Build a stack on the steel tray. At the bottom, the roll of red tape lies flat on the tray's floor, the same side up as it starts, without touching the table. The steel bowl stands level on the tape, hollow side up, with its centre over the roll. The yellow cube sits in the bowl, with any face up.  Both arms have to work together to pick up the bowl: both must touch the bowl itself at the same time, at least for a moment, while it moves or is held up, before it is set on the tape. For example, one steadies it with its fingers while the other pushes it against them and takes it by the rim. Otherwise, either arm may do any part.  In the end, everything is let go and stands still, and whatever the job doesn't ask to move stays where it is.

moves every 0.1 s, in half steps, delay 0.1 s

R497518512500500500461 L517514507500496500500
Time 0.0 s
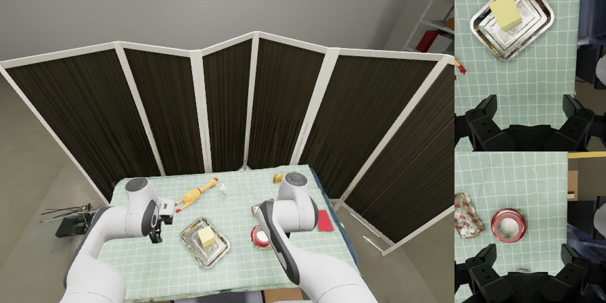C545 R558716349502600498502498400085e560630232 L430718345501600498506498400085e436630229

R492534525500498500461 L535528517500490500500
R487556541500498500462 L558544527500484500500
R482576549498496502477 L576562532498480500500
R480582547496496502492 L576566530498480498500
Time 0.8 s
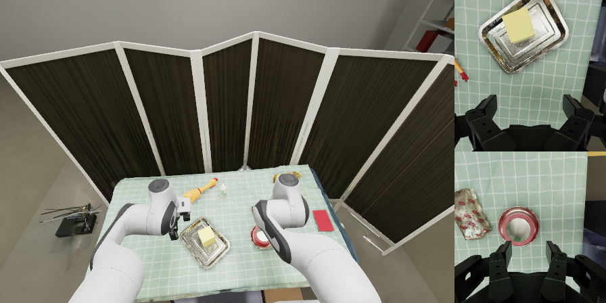C545 R556730359503600500504500400046e559625247 L445727352499600500519500402085e437626239

R476566542 L562558527498482496500
R476566546498498504500 L566558530496480496500
R473572554 L573560534498478496500
R476560544 L564550529496482496500
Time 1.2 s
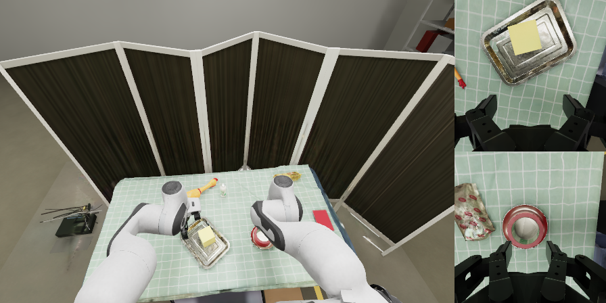C545 R554739365502600500506500400046e559623259 L453735356499600501527501404085e439624247

R476568544498498504500 L566556530496482496500
R476574544 L566562532496480496500
R474584546498498504500 L571572536496478496500
R477570536 L558560529496482496500
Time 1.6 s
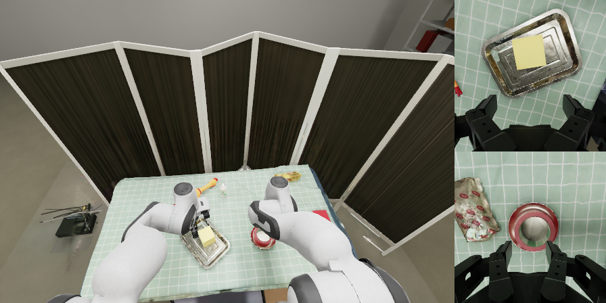C545 R552748371502600501507501400046e558622270 L461742360499600501535501406085e440623257

R479570532 L552566526496484498500
R482566529498498502500 L542564524496484498500
R484562525 L536564521498484500500
R484558521 L530558521498486500500
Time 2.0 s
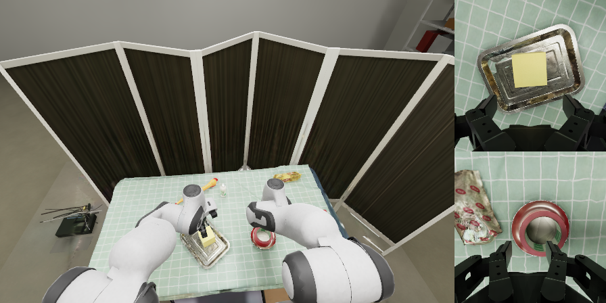C545 R551757374501600500508500400046e558623282 L469750363501600500543500410085e441622267

R487546517 L521546518498490502500
R489538513500498502500 L513540515498492502500
R489534511 L507536513500492502500
R491530509 L505534510500494502500
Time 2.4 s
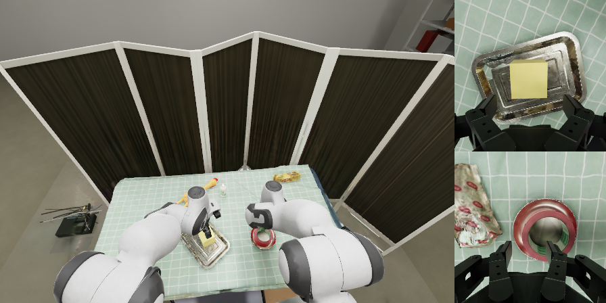C545 R550763376501600500509500400046e558625288 L472756364501600500547499412085e442623274

R491528507 L503534508500494502500
R491528507 L503532508
R491528507 L503532508500494502500
R491530507 L503532506500494502500
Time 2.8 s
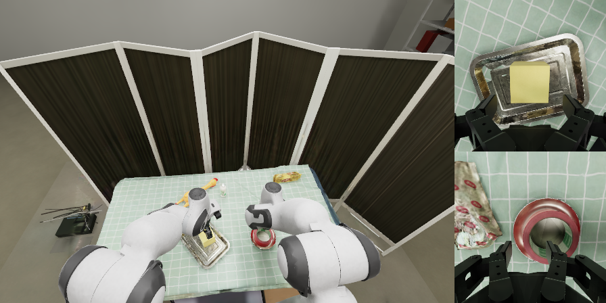C545 R550766376501600500509500400046e557625291 L472759364501600500549499413085e442624278

R492526505 L501526506
R492520505 L501522506
R492514505 L500516506
R492510505 L500512506
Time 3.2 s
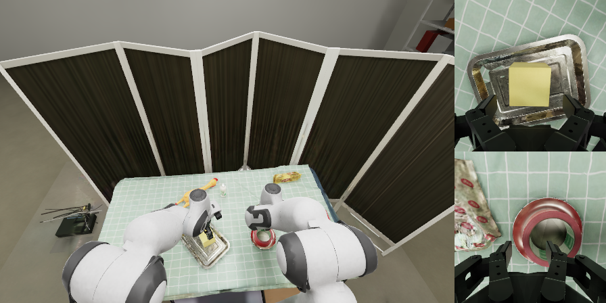C545 R550768376501600500509500400046e557626292 L473761364501600500551499414085e442624280

R492510505 L500512506
R492510505 L500512506
R494510505 L501510506
R496508504 L502508504
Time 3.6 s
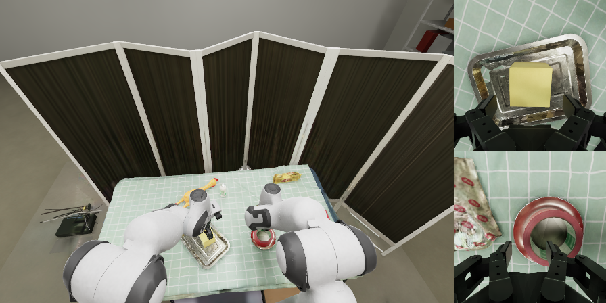C545 R549768377501600500509500400046e557626293 L472762365500600500551500414085e442624281

R498506504 L502504504
hold
hold
hold
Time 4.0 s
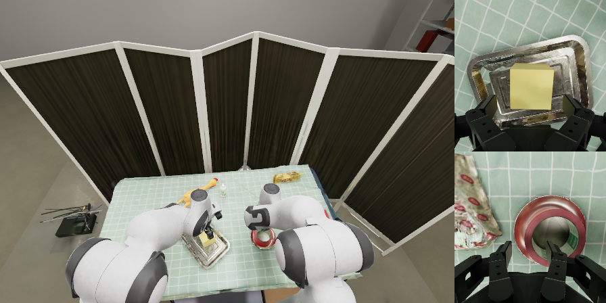C545 R549770377501600500509500400046e557627295 L473763365500600500551500414085e442625282

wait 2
R500498498
R500498498
R500498498
R500498498
R500498498
R502498498
R502498498
R502498498
R502498498
R502498498
R502498498
R502498498
R502516498 L498520498500502500500
R502534500 L498540500500506500500
R502550500 L498558498
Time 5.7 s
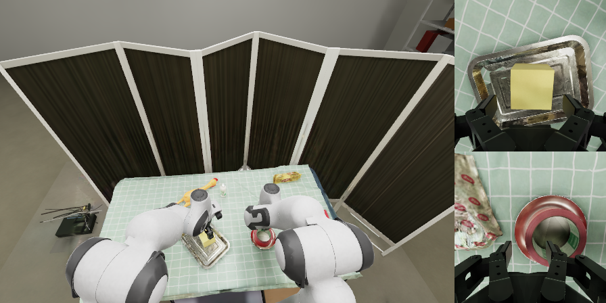C545 R549770378500600500509500400046e557627295 L473763366500600500551500414085e442625282

R502560498 L498570498
R502562498 L498570498
R502550498 L498556500498502498500
R502540500 L498546502
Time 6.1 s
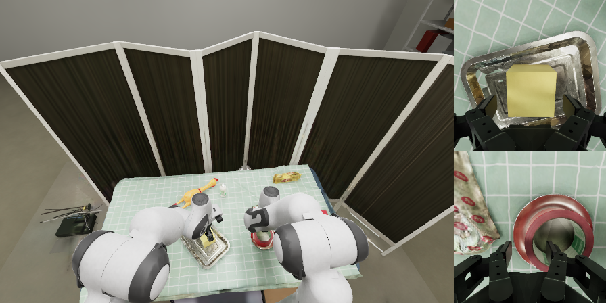C545 R549775377500600500509500400046e557628299 L473770365499600500549501413085e441626288

R502532502 L498538504
R502528504 L498534504
R502528504 L498534504
R502526504 L498532504
